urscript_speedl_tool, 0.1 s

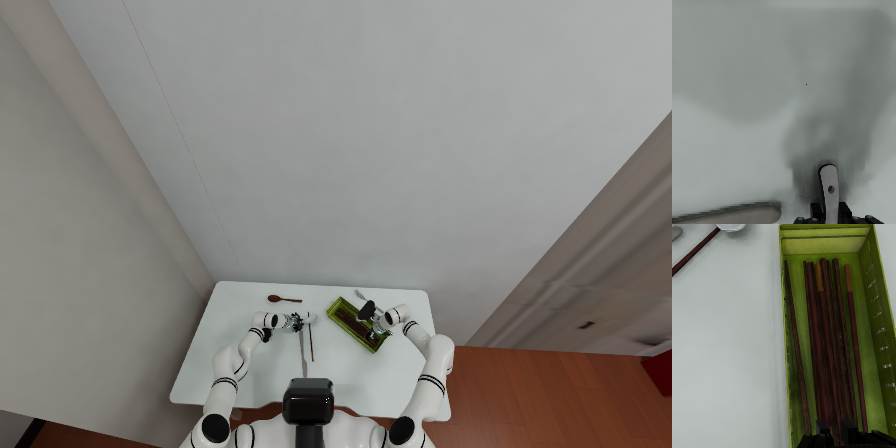R 144 1242 505, -21 96 17, 65 1 76, 15. L -177 1290 584, 29 88 37, -28 -29 92, 15. Camera 1306, 0 72 70, 100 0 0

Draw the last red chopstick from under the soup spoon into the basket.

speedl(in_tool([0.087, -0.143, -0.028, -0.03, 0.02, 0.24]), a=5) # right
rq_move(164) # right
speedl(in_tool([0.000, 0.000, 0.000, 0.00, 0.00, 0.00]), a=5) # left
rq_move(218) # left
